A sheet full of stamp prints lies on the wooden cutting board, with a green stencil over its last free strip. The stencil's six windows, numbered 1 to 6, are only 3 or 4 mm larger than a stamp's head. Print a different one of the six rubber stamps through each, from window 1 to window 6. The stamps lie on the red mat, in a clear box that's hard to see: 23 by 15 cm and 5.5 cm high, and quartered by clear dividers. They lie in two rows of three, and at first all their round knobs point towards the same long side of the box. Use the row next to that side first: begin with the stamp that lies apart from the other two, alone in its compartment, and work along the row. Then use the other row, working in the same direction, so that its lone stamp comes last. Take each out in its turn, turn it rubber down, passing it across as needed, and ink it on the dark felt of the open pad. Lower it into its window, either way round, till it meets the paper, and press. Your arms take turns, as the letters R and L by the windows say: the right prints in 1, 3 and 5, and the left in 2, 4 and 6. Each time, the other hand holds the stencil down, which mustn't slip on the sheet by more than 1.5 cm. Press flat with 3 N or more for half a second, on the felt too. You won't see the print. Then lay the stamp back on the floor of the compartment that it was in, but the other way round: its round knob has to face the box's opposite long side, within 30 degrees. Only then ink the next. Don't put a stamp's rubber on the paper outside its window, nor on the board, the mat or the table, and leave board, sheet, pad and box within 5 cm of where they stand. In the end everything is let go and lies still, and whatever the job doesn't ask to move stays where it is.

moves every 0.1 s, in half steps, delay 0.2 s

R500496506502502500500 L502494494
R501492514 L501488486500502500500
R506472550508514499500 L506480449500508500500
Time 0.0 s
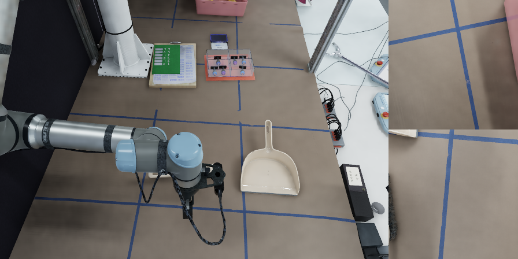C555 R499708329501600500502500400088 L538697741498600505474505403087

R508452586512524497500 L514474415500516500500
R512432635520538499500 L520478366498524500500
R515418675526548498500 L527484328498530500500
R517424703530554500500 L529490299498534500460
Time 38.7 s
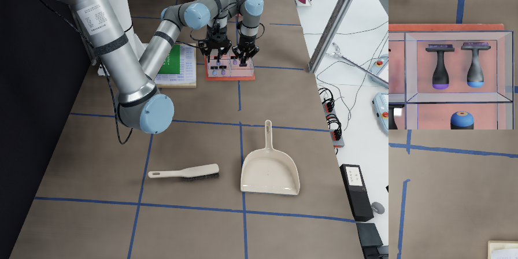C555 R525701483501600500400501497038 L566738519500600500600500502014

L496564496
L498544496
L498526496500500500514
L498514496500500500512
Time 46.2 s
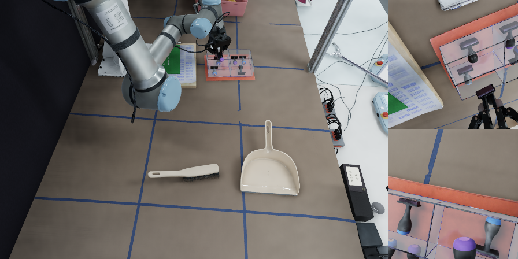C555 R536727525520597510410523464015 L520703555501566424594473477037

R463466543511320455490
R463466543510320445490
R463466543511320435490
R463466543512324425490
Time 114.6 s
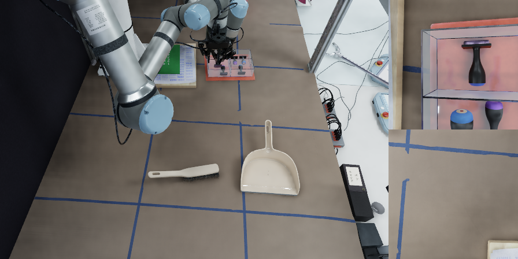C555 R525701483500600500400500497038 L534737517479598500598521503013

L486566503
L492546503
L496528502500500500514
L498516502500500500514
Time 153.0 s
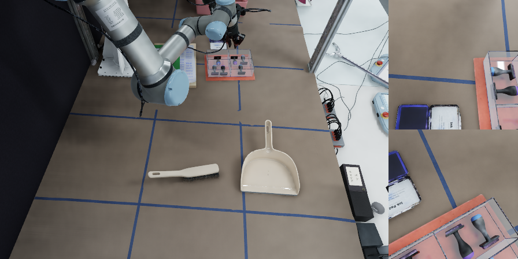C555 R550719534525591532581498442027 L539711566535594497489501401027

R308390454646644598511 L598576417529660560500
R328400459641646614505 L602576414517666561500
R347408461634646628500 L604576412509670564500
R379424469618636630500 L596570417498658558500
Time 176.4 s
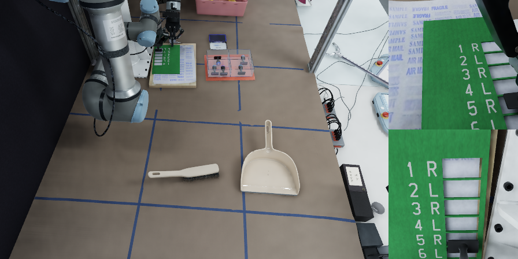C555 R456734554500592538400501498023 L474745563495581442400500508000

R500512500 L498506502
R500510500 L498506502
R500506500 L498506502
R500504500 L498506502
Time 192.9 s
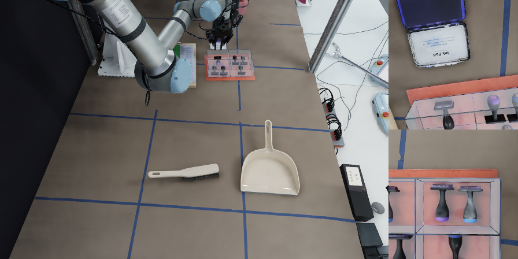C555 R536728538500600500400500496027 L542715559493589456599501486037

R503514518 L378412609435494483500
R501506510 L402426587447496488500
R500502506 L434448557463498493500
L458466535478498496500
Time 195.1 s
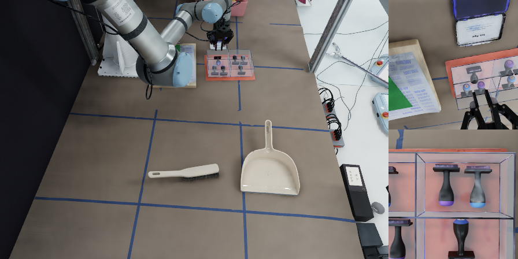C555 R537733542500600500400500496027 L521700578503565424599486492037

R500594496
R500584496
R500560496
R500540498
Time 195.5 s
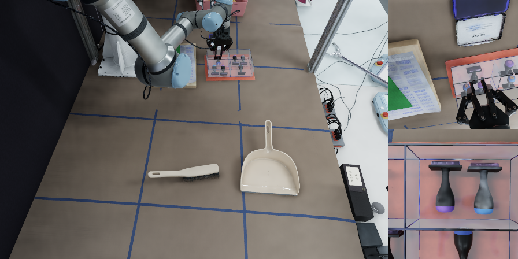C555 R537744541500600500400500496027 L521700578503565424599486492037

R500524498500500500473
R500514498500500500473
R500508500500500500473
R500506498
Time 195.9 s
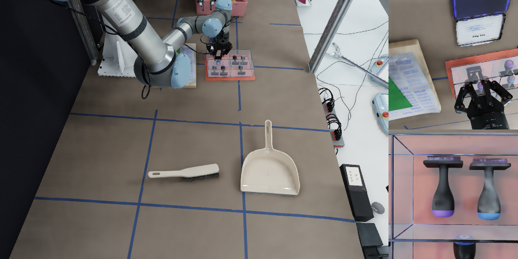C555 R537749541500600500400500496027 L521700578503565424599486492037

R500504498500500502483
R498504498500500502486
R498504498500500502487
R498502496500500502487
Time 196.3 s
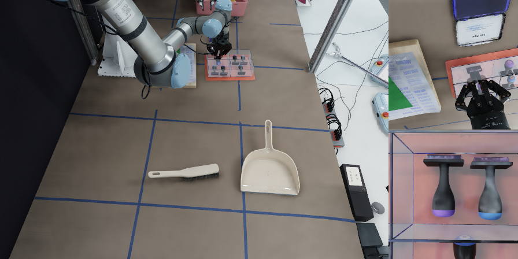C555 R537749541500600501400500496013 L521700578503565424599486492037

R498502496
R498502496
R498502496
R500502496
R500502496
R500502496
R500502496
R500496496
R500488496
R500456496
R500424496
R502390498500498498490
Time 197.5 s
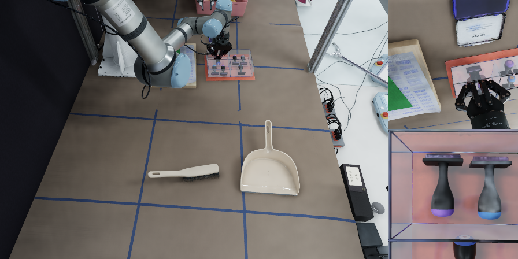C555 R537748541499600501400499496013 L521700578503565424599486492037

R502370498
R498382498506476498490
R494398498512454495490
R486424501521414488490
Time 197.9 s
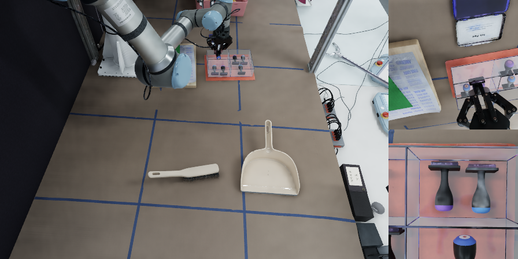C555 R537736541500600501400500495013 L521700578503565424599486492037

R480444501529380484490
R474456504534352473490
R470462504537334463490
R468464504539326453490
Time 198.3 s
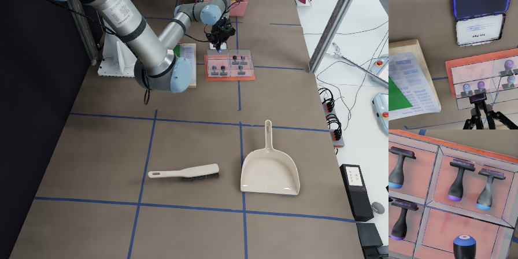C555 R535728542502599510409506458013 L521700578503565424599486492037

R466464505538322443490
R466464505535322431490 L502500496
R466464505534324423490 L502500494
R464464505532328413490 L497506466
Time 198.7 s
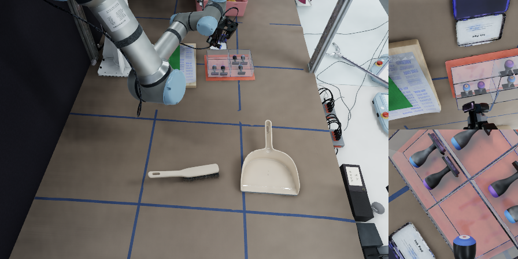C555 R531724542506595530463530412013 L521700578503565424599486492037

R460466507531330405490 L496510440
R460466507528336396490 L492518398
R460466507526340388490 L488522365
R462466505523352382490 L488522363
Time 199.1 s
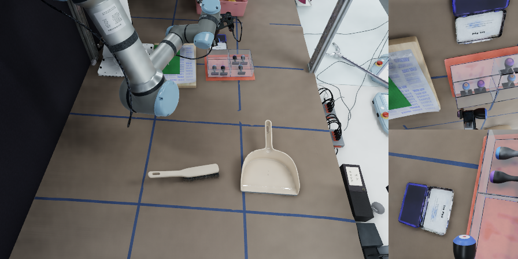C555 R527720543510586550541542419013 L521700574503565424599486492037

R462466505523360378490 L488520369
R468470504520386392490 L491516402
R474476502515408407490 L493512434
R482484501511438435490 L495508462
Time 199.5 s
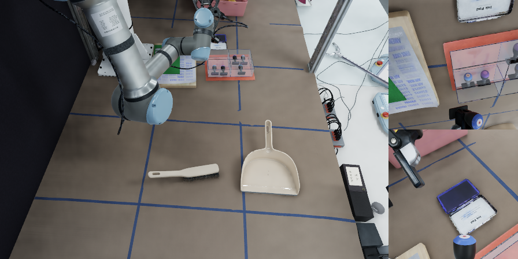C555 R522716544513574566593513466013 L520702558503565424599486492037

R488490501507462457490 L497504480
R494494500504480476490 L497504488
R498498500501490488490 L498502494
R498498500502494494490
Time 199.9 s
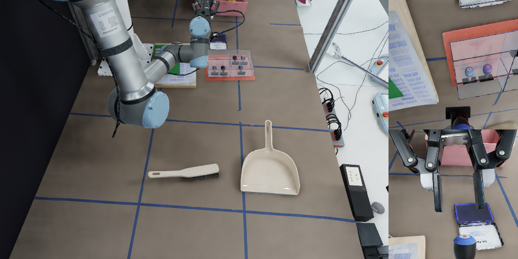C555 R520714544515567573599489490013 L519703553503565424599486492037

R500500498
hold
hold
hold
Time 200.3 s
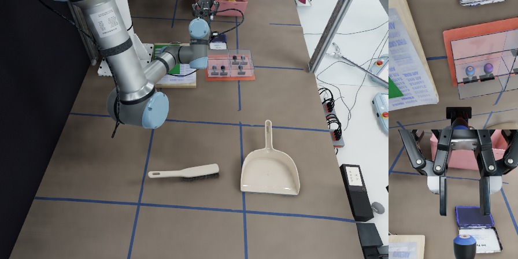C555 R520714544515566574599486493013 L519703553503565424599486492037

hold
hold
hold
hold
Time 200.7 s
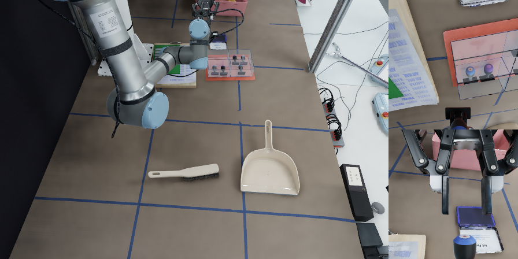C555 R520714544514566574599486493013 L519704553503565424599487492037

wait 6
L500504496502498500500
L499506492504498502500
L500520478
L499534462
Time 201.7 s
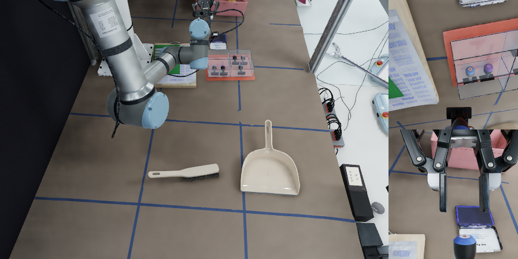C555 R520715544515566574599486493013 L519703553503565424599486492037

L500544452
L500552448
L501542458
L500532468
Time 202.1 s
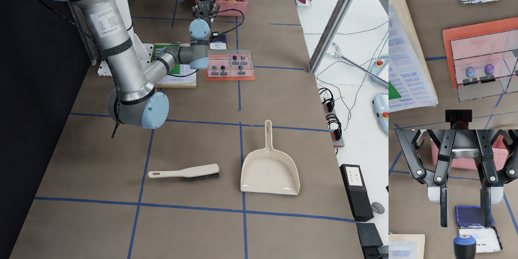C555 R520715544515566574599486493013 L519707549503566425599487493037

L499520480502500500462
L497514488502500500462
L498510494502500500462
L498508496
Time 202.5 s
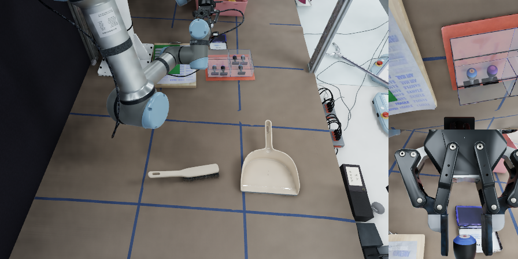C555 R520714544515566574599486493013 L520710545503566425599487493037

L500506498502500500476
L500506498502500500477
L500506498500500500477
L498506500500500500477
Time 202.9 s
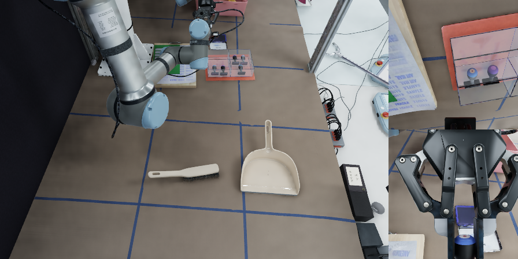C555 R520715544515566573599486493013 L519710545503566425599487493023

L498506500
L498506500
L498506500
L498506500
L498506500
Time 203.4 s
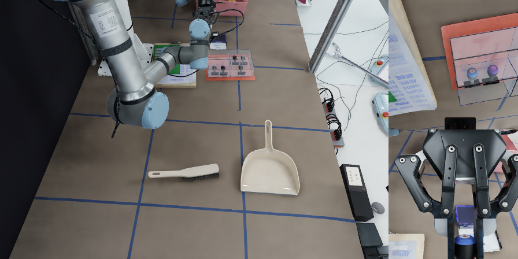C555 R520715544515566573599486493013 L519710545503566425599487492023

L498506500
L498506500
R498498502500500500516 L498506500
R498498502500500500516 L498506500
R498494498500500500516 L498506500
R496490494500500500516 L498506500
R494478474500500500514 L498506500
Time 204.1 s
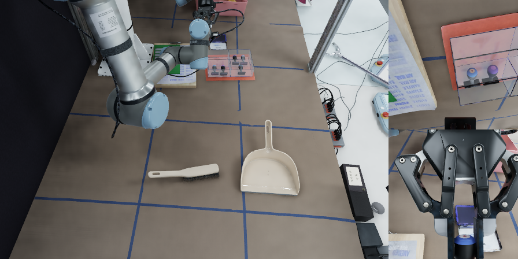C555 R520715544515566573599486493015 L519710545503566425599487492023

R492470450 L498504500
R492478420 L498504500
R494490394
R495500404
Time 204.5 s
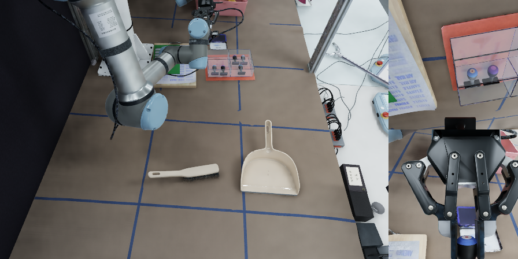C555 R519712541515566574599486493029 L519710545503566425599487492023

R498504422
R500504448
R502502470
R503502482
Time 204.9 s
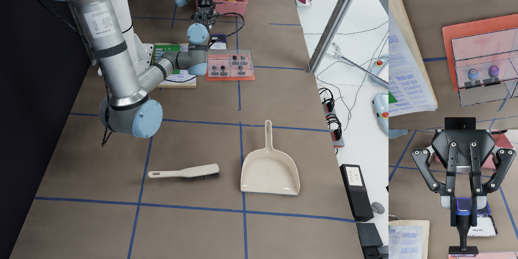C555 R518711530515566574599486493029 L519711545503566425599487492023

R503502490
R504500494
R504500496
R502500496
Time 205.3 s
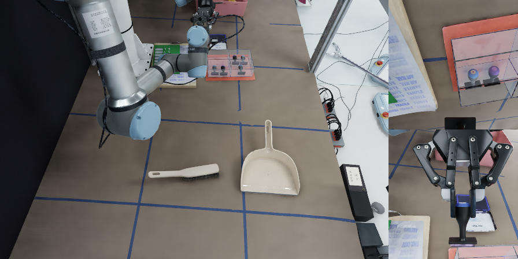C555 R518712529515566574599486493029 L519711545503566425599487493023

hold
hold
hold
hold
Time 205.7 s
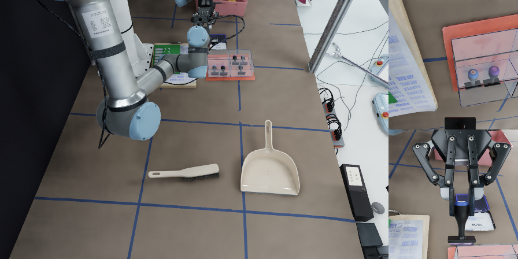C555 R518712528515566573599486493029 L519711545503566425599487493023

hold
L504502506504498500490
L507502512506498502490
L523512544520496505490
L538518575533494508490
R500500502500500500471 L557530620551490510490
R500500502500500500471 L574540657567488513490
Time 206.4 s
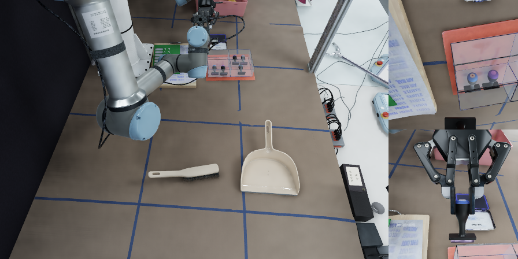C555 R519712528515566573599486493029 L521712548503570429599488493023

R492504503498500500471 L586546682577484514490
R486506503 L591548698583482514490
R448518508490500505481 L584550686577482512490
R415530512483500509500 L575550671571484511490
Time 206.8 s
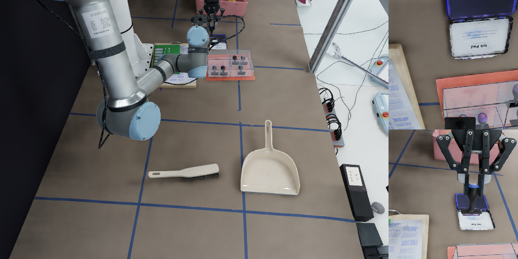C555 R518712528515567573599486492004 L530717566503587451600495496023

R369546518473502514500 L556562628553488508490
R333558522465502517500 L539570589538492505490
R307566526461502519500 L524578554522494504490
R291570525457502519500 L514584531512496503490
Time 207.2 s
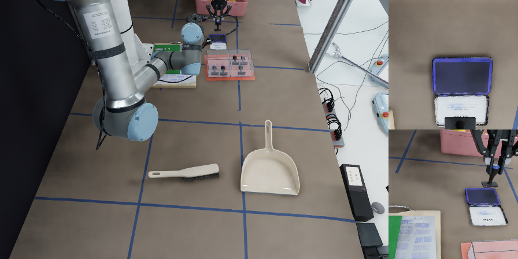C555 R507716530513573568599490493000 L538724585501597477600499502023

R297572525459502519500 L505570514506498502490
R307574522461502517500 L500554504
R349580515469502514500 L500534500
R384588511477502510500 L500520498
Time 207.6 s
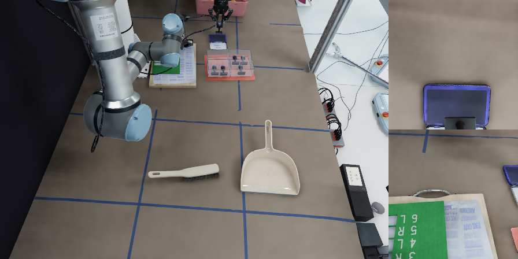C555 R483724534507584554600496493000 L540733589500598482600500503023

R426588507484502507500 L500510498
R456588505490500505500 L500506498
R478574502 L498502498
R488556501
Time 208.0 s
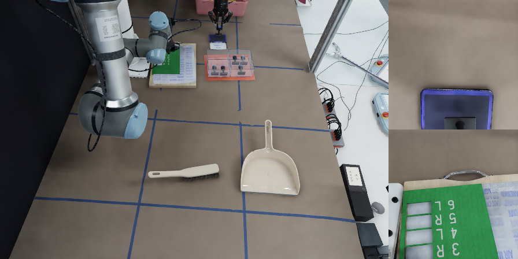C555 R470734535504589546600500492000 L540735589500598482600500503023

R494536500
R496522500
R498512500
R498506500
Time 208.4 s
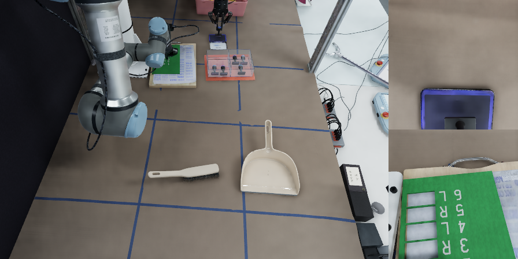C555 R469740535503589545600500492000 L540736589500598482600500503023

hold
hold
hold
hold
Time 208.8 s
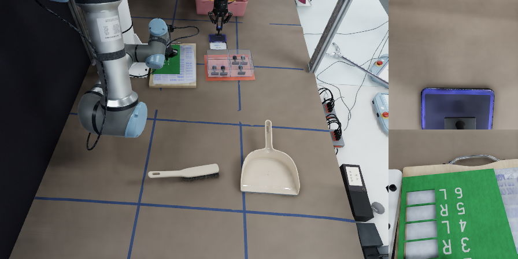C555 R469741535503589545600500493000 L540736589500598482600500503023

hold
L498506502
L496508502
L496522502
L496534500
L496536502
L498536502
L498526504
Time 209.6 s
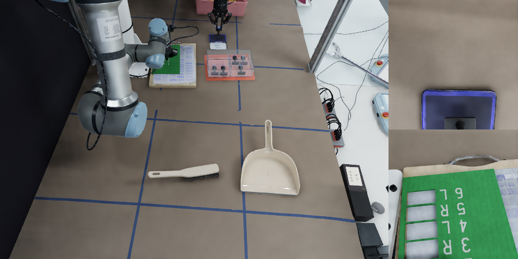C555 R469741535503589545600501493000 L539738589500598482600500503023

L498518504
L498512504
L498510504
L498508504
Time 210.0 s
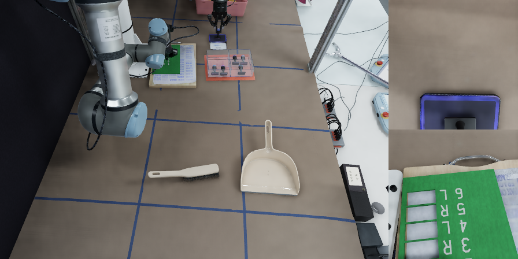C555 R469741535503589545600501493000 L539740589501598482600500503023

L498508504
L498508504
L498508504
L498508504
L498508504
L498508504
L498508504
L498508504
L498508504
L498508504
L498502504
L498494504
L496468504
L496444504
L484432497
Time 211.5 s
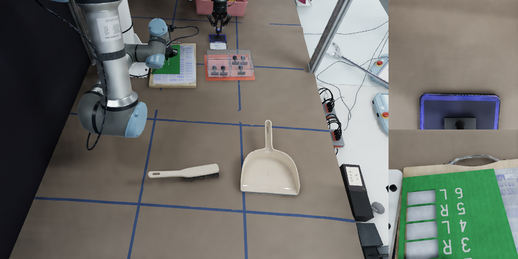C555 R469741535503589545600500493000 L539740589501598482600500503023

L471430490
L430448475
L393466460
L349482443
